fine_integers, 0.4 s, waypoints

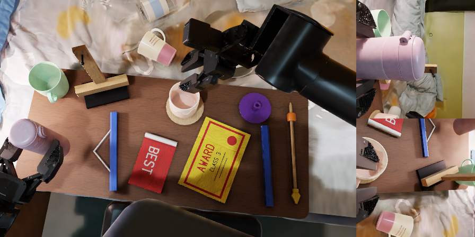R 470 39 201, -1 57 -82, 100 2 0, 30. L 275 363 216, 96 -26 -11, -26 -96 1, 64. Camera 164 24 925, 26 3 -97, 10 -99 0
47006,3922,20138,-18509,-18877,-5820,2974,27513,36299,21638,21970,-2827,19591,6445

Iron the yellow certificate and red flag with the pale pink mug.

47001,3921,20131,-18518,-18861,-5828,2977,25883,41026,21136,22085,-2886,19548,2283
